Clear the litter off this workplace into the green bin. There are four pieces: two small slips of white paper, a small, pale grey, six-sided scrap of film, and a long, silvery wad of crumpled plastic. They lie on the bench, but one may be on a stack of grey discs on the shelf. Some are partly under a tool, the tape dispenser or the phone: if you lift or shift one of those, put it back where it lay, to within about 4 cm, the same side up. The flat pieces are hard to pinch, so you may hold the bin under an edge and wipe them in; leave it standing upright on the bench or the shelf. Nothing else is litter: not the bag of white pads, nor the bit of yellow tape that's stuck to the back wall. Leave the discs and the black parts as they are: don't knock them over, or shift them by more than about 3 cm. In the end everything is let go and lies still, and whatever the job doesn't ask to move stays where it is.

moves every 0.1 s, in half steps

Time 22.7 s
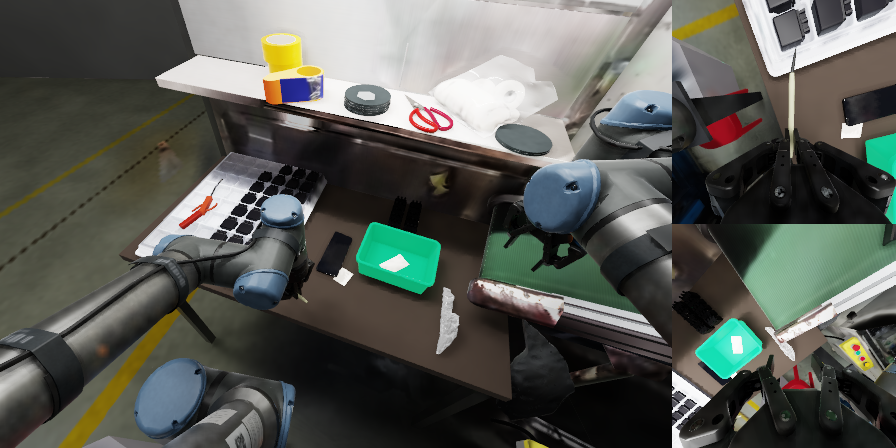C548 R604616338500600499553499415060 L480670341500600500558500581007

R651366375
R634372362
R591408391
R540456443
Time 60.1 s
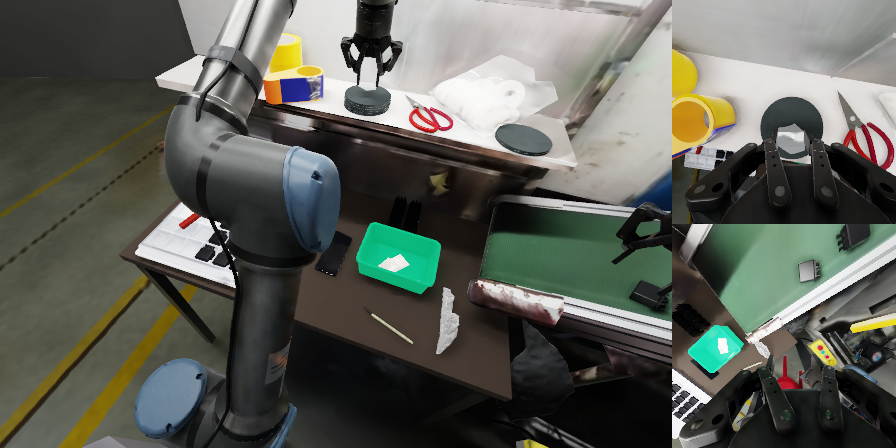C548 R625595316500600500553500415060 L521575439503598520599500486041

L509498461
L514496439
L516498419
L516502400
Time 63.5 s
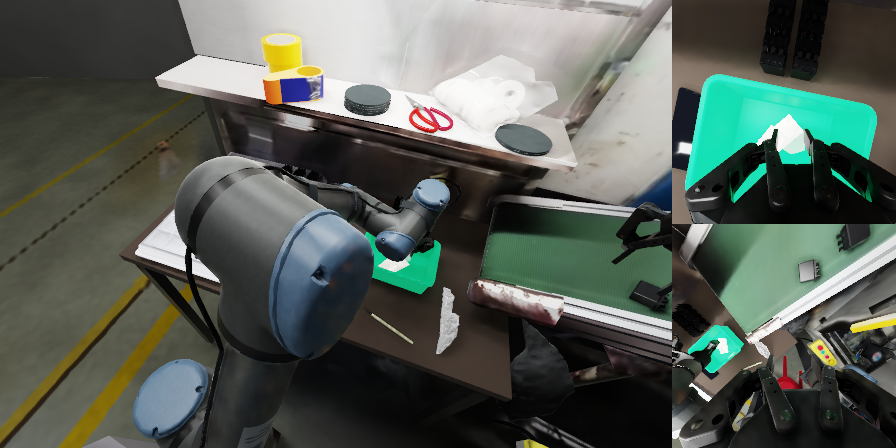C548 R625595316500600500553500415060 L559683385503598520599500486041

L514552498
L503514497
hold
hold
hold
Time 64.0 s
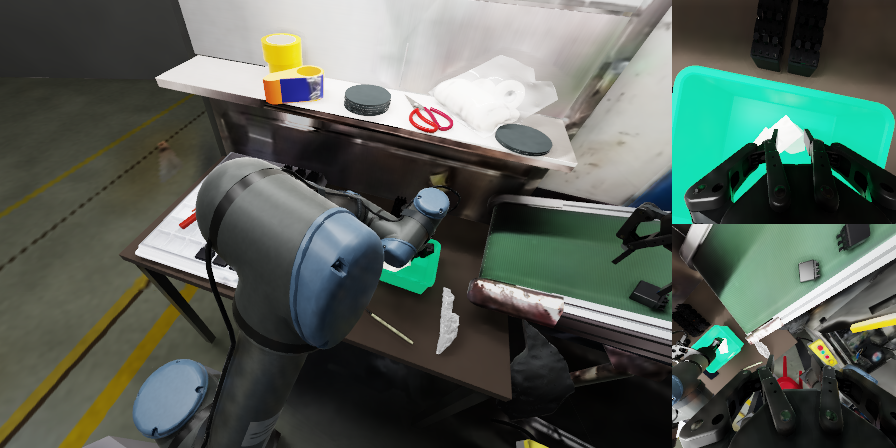C548 R625595316500600500553500415060 L560687385503598520599500486041

L499500498500500500529
L499498498500500500529
L500496500500500500529
L500492500500500500520
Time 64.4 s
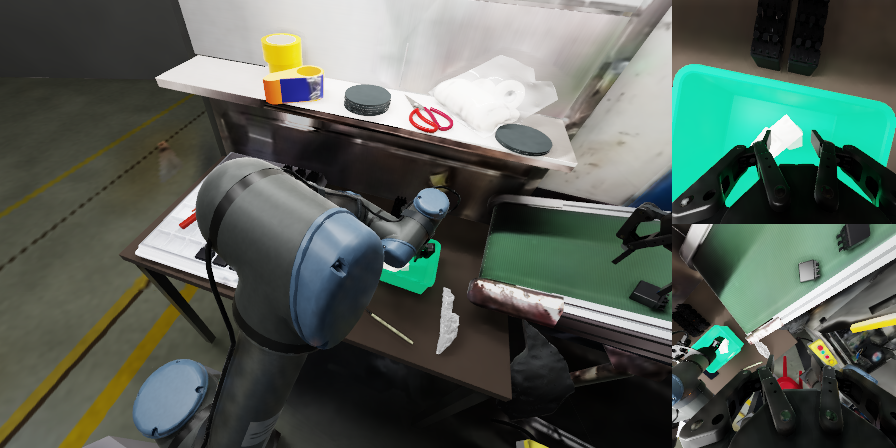C548 R625595316500600500553500415060 L560687385503598520599500486066

L500492500500500500508
L503492501
L503494501
L503494501
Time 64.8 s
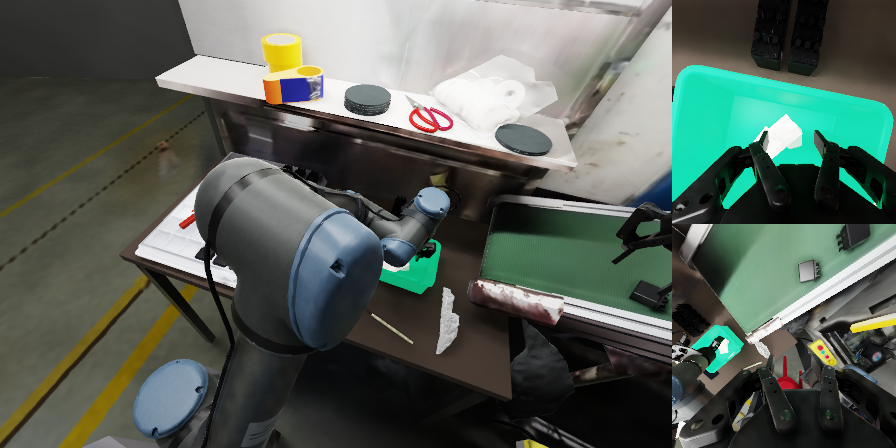C548 R625595316500600500553500415060 L560686385503598520599500486070

hold
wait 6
L501482485
L504438440502502499500
L501384380
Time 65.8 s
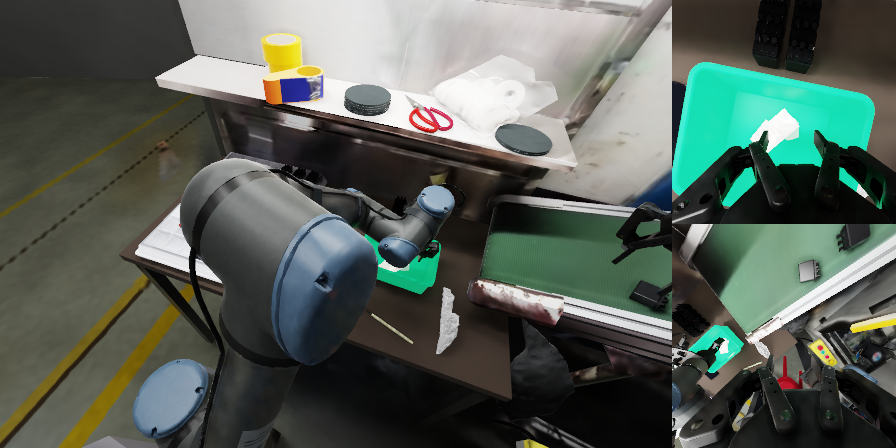C548 R625595316500600500553500415060 L561679379503598521599500486070

L489350331504504501500
L474348317504504499500
L463376335504506499500
L469420386
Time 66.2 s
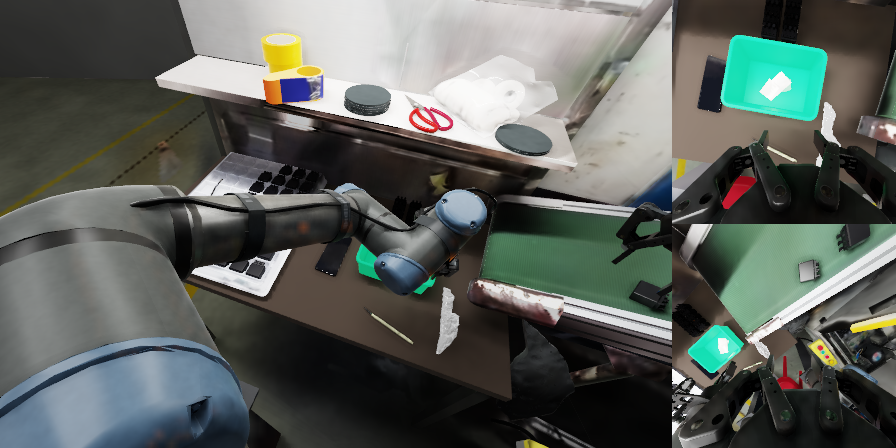C548 R625595316500600500553500415060 L557654349505597523598499483070

L484466444
L495494485
hold
L498504501
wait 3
L517514493503502501500
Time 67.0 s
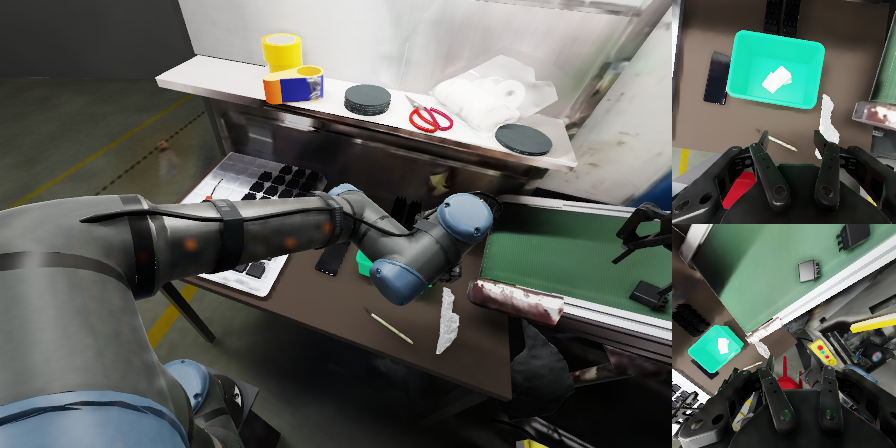C548 R625595316500600500553500415060 L555651344505597523598500482070

L558540473508510499500
L607572442516518497500
L635592416520522496500
L627592404520520496500
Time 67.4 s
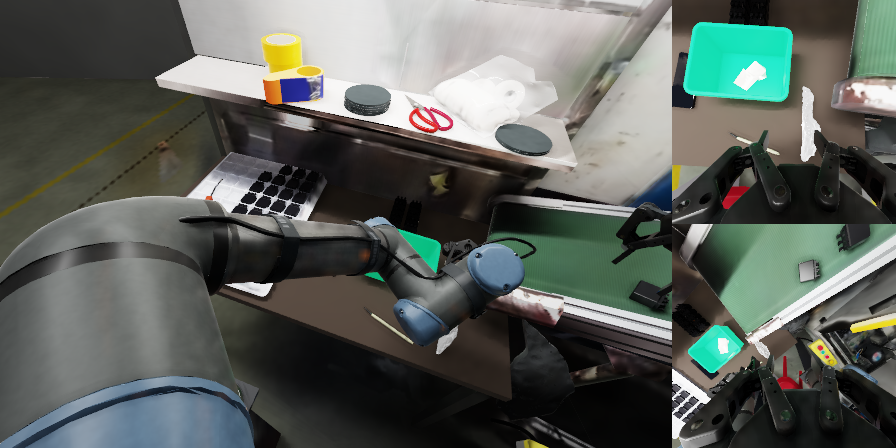C548 R625595316500600500553500415060 L573664334509595531596500472070

L589568425513516496500
L542534461508508498500
L511508490
hold
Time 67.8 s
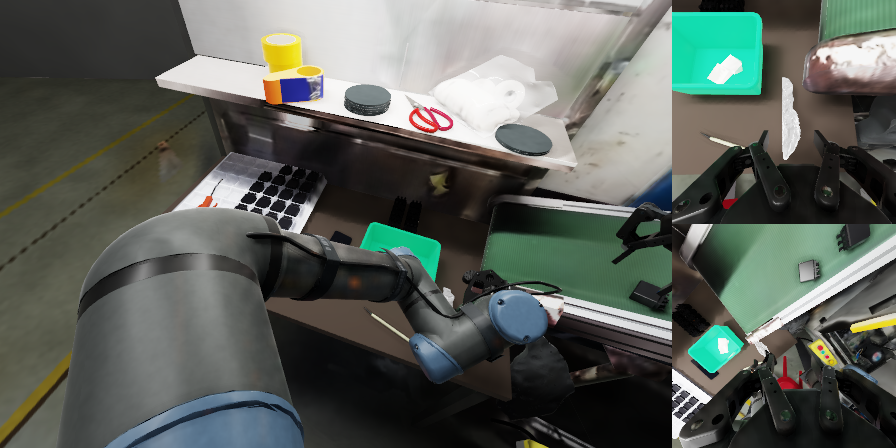C548 R625595316500600500553500415060 L581670327512593535595500468070

hold
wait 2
L506528511
L512582530
L513606540500498500500
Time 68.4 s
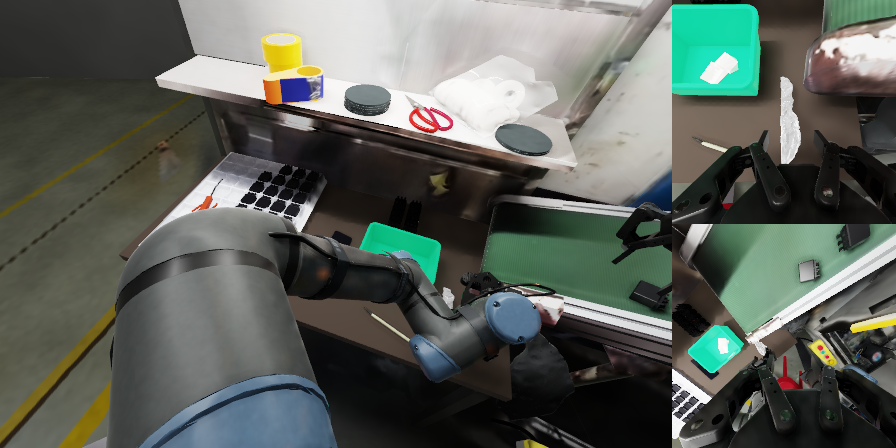C548 R625595316500600500553500415060 L583678330512593536595500468070

L506574525
L501524508
hold
hold
hold
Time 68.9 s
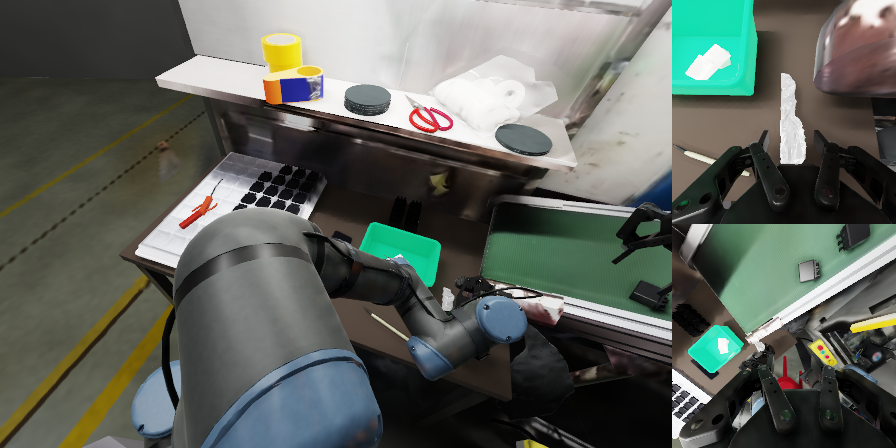C548 R625595316500600500553500415060 L583684332511593536595501468070

L500500500499500498460
L500500500499500498460
L500498500500500500460
L500498500500500500460
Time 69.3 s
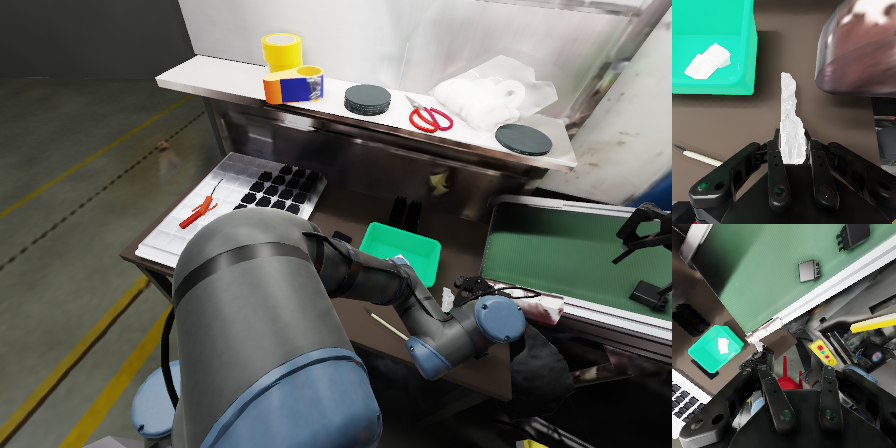C548 R625595316500600500553500415060 L583684332512593535595500468031

L500498500500500500465
L502498499500500500475
L500500500500500500481
L500500500500500500482
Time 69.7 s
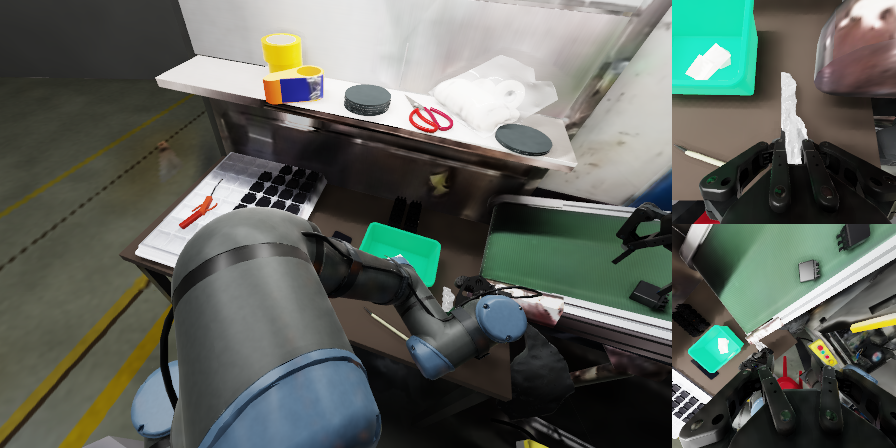C548 R625595316500600500553500415060 L583684332512593535595500468018

L500502500500500500482
hold
hold
hold
